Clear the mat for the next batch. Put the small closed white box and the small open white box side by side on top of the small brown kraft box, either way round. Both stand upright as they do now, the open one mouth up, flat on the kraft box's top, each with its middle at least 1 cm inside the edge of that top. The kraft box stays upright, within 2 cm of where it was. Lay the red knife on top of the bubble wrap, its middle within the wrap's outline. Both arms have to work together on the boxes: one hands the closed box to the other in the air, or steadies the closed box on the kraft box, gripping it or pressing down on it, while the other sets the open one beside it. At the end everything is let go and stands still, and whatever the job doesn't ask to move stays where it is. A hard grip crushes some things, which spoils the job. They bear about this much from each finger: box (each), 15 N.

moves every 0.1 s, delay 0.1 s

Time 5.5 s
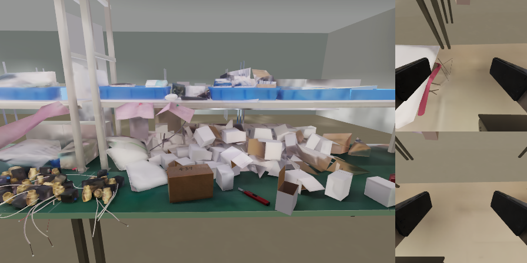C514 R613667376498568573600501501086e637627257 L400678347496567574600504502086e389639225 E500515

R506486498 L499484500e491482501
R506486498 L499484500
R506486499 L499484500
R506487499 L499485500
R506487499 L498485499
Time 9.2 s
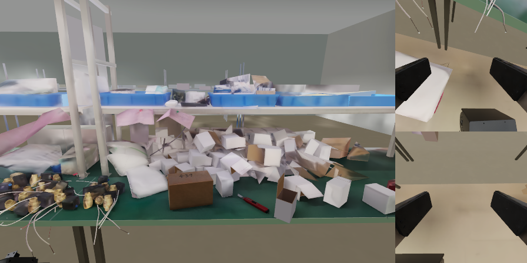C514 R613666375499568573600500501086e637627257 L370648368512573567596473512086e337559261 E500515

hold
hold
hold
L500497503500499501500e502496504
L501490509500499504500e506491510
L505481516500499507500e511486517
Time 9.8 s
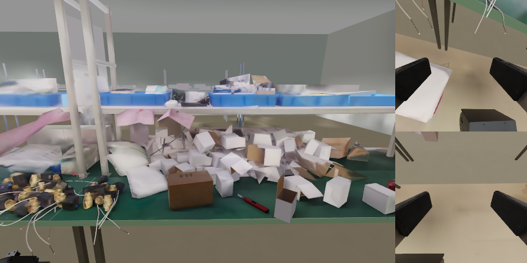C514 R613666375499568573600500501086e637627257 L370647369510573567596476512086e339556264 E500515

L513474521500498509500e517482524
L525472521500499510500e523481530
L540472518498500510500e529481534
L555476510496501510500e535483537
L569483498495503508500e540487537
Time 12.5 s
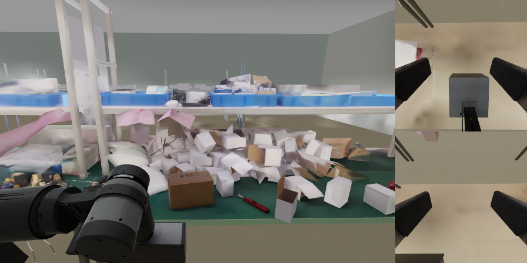C514 R613666375499568573600500501086e637627257 L480608332500595531600500500086e413551305 E500515

L507498488496501500500e509502499
L502500498
L500500500
hold
hold
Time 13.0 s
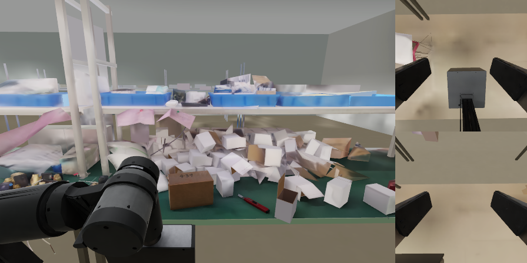C514 R613666375499568573600500501086e638627255 L481607330500596527600500500086e417552305 E500515

R502499499e501500498
R507498497503501501500e505499491
R515497494505502502500e510499480
R522495490507502502500e514497472
R526490486509501503500e518494465
R529485482511500502500e521489459
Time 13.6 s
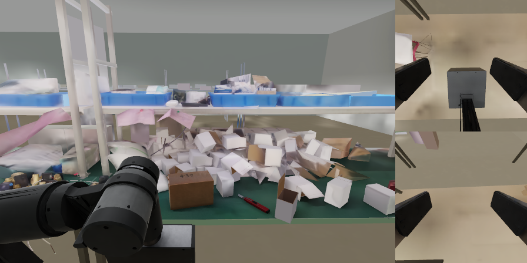C514 R621663372498560580600504499086e643624245 L481607330500596527600500500086e417552305 E500515

R527479479512499501500e522484456
R521473476512496501500e523478456
R513467474511492501500e523471457
R503463472511489500500e522466460
R491461470510487500500e521462464
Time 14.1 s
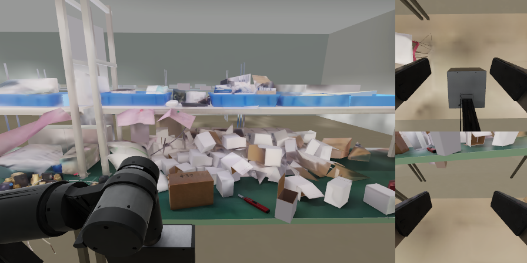C514 R631647359488541591599507510086e655613224 L481607330500596527600500500086e417552305 E500515

R478463469508484500500e519459470
R468466468506481501500e517458477
R462470466504480501500e515458483
R459475466502480501500e513461489
R461479469500482502500e511465494
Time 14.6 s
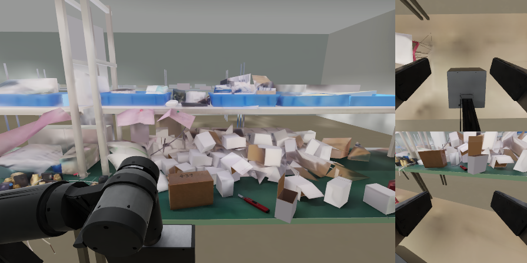C514 R614629342458530585590506543086e663594212 L481607330500596527600500500086e417552305 E500515

R466485472499485502500e508472497
R473490478499488501500e505480499
R484494487499493501500e503488500
R495498495e501495500
hold
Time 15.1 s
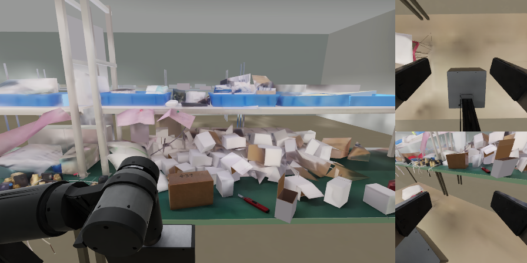C514 R603624333443530576581509558086e667583211 L481607330500596527600500500086e417552305 E500515

hold
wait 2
R501498500500499499500e501497501
R504493500501497496500e504488503
R506487499503493492500e507475507
R505481498503489489500e509463513
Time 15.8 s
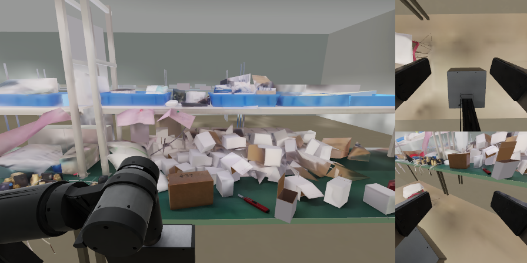C514 R604621332440532574578502562086e668576214 L481607330500596527600500500086e417552305 E500515

R501475497503484487500e510454519
R492472495503479485500e508448527
R480472492502475484500e504445536
R469474488500471484500e500445545
R459477482498467484500e494449553
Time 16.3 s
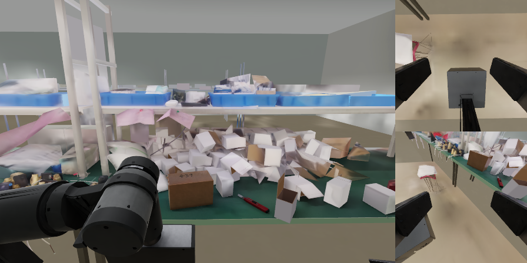C514 R598606329426546548545481587086e670553230 L481607330500596527600500500086e417552305 E500515

R451482476496464485500e488456559
R447485470495463487500e482463564
R447488464494463489500e478473564
R451490461493464491500e474482563
R456492460492466493500e472491560
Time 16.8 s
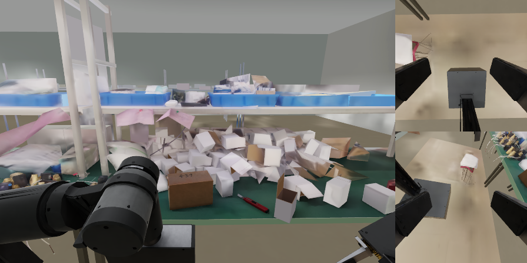C514 R572598312425565491477487596086e662535259 L481607330500596527600500500086e417552305 E500515

R463492461492469495500e472498554
R471492464493474496500e474503545
R479493471494479497500e478505535
R486495479496484499500e483505526
R492497488498491500500e490503515
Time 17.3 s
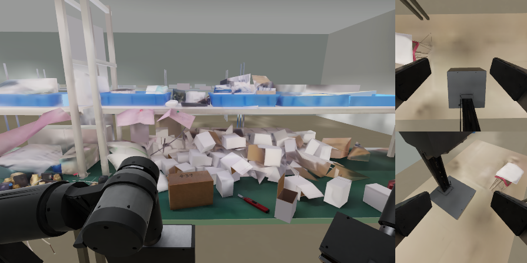C514 R558594295442567453437499578086e650534281 L481607330500596527600500500086e417552305 E500515

R497499495499497500500e496501505
hold
hold
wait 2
E559714
E559714
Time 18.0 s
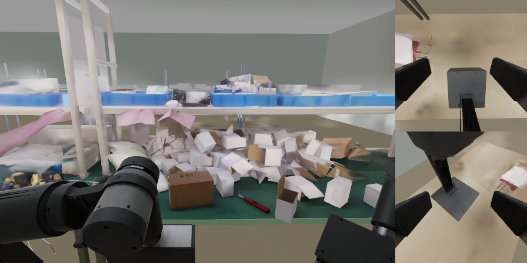C514 R557594294443566452435500576086e648535283 L481607330500596527600500500086e417552305 E502524

E525672
E502602
E501531
hold
hold
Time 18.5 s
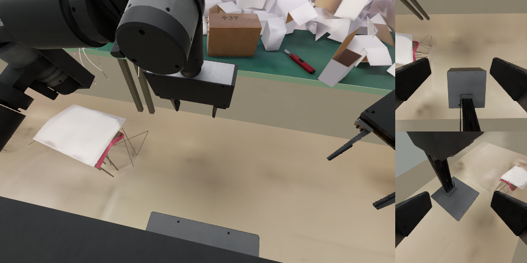C558 R567581275434566465453500588086e653522245 L500594325506596527598500479086e432539314 E512558

B504498500
B509495501
B513492502
B516490502
B517489503
B517489503
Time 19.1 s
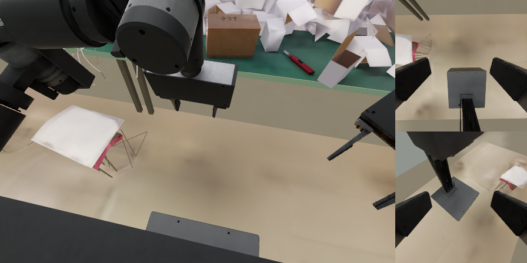C557 R569580278434566465453500588086e656521249 L502593329506596527598500478086e434538318 E512558

B516489503
B516489503
B516489503
B517489503
B517489503
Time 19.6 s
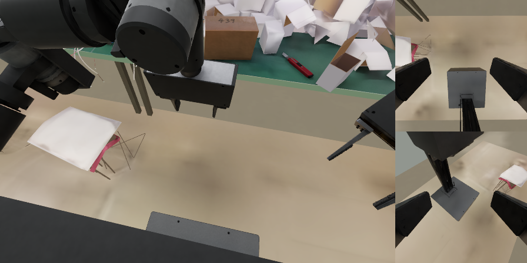C557 R563577275434566465454500589086e649518245 L496590327506596527597500478086e428535317 E512558

B517489503
B517489503
B517490503
B516490503
B516490503
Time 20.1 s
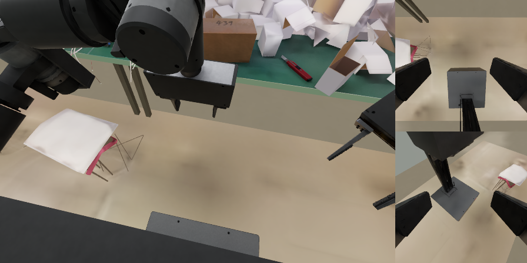C557 R568579279434566465453500588086e655520249 L501592330506596527598500479086e433537319 E512558

B516489503
B516489503
B517489503
B517489503
B517489503
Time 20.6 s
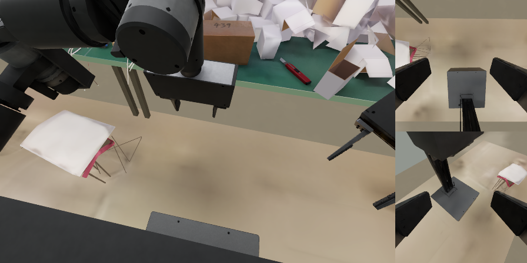C556 R566579279434566464452500588086e653520250 L499592329506596527598500480086e431538317 E512558

B517489503
B517489503
B517489503
B516489503
B516489503
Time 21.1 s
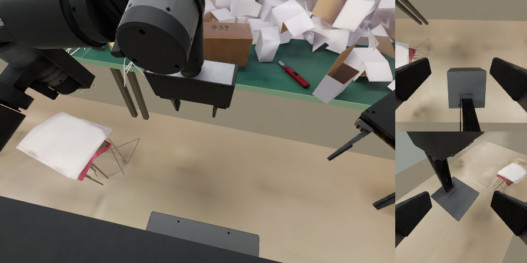C557 R567581278434566465453500588086e653522249 L500594329506596527598500479086e432540318 E512558

B516489503
B517489503
B517489503
B517489503
B517489503
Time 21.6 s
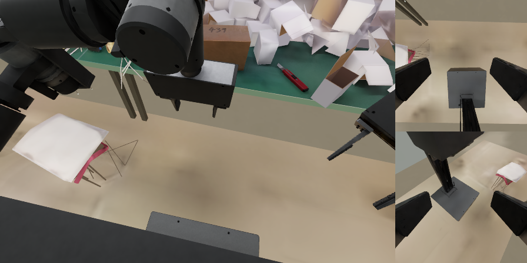C557 R567579279434566465453500588086e653520249 L500592330506596527598500478086e432537319 E512558

B516489503
B516489503
B516489503
B517490503
B517490503
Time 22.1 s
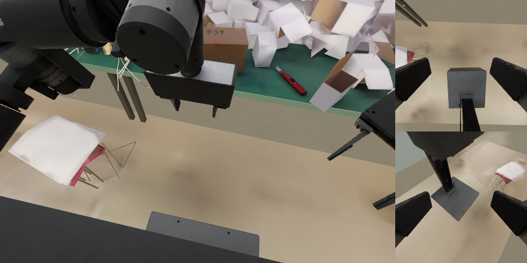C557 R569580277434566465453500588086e655521248 L502593328506596527598500479086e433538317 E512558

B517489503
B517489503
B517489503
B517489503
B516489503
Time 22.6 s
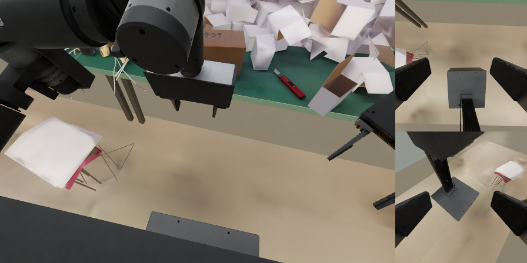C557 R573583277434566465453500588086e659524248 L506596328506596527598500479086e437541317 E512558

B516489503
B516489503
B517489503
B517489503
B517489503
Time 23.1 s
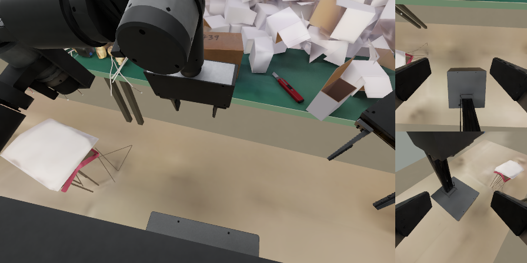C557 R569577279434566465453500588086e656518249 L502590330506596527598500478086e434535319 E512558

B517489503
B516489503
B516489504
B516489503
B517490503
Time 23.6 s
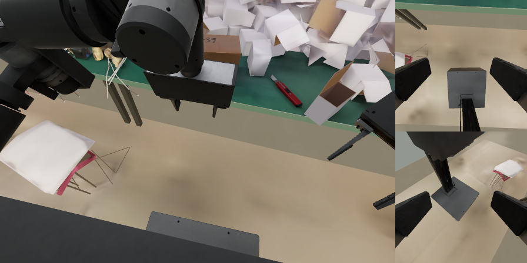C557 R566580278434566464452500588086e653521249 L498593327506596527598500480086e430538316 E512558

B517490503
B517489503
B517489503
B516489503
B516489503
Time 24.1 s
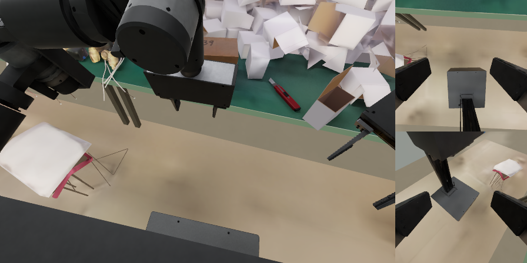C557 R568582273434566464452500588086e654523244 L501596324506596527598500479086e432541312 E512558

B516489503
B517489503
B517489504
B517489503
B517489503
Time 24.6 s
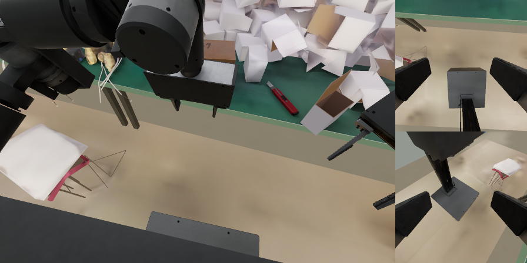C557 R567581278434566465453500588086e654522248 L500594328506596527598500479086e432539317 E512558

B516489503
B516489503
B516489503
B517489503
B517489503
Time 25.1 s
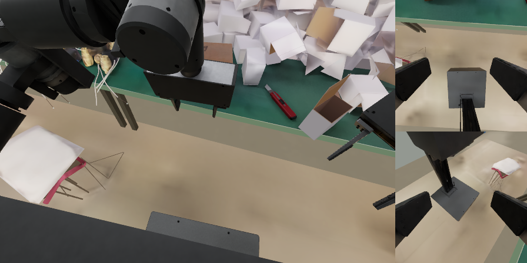C557 R569580278434566464452500588086e655521249 L501593328506596527598500479086e433538317 E512558

B517489503
B517489503
B517489503
B516489503
B516489503
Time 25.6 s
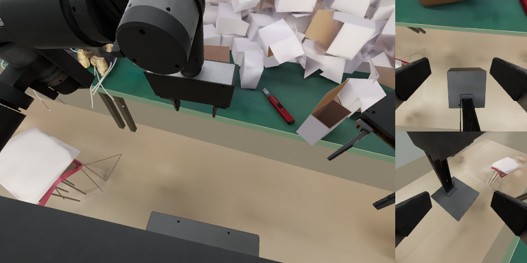C557 R569582277434566465453500588086e656523247 L502595327506596527598500479086e434540316 E512558

B516489503
B517490503
B517490503
B517489503
B517489503
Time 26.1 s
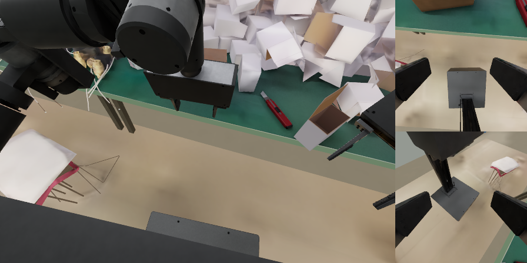C557 R570581275434566465453500588086e657522245 L503594325506596527598500479086e435539314 E512558

B516489504
B516489503
B516489503
B517489503
B517489503
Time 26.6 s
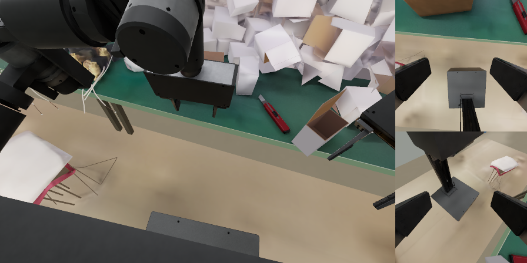C556 R569579279434566464452500588086e656520250 L501592329506596527598500480086e433538317 E512558

B517489503
B517489503
B516489503
B516489503
B516489503
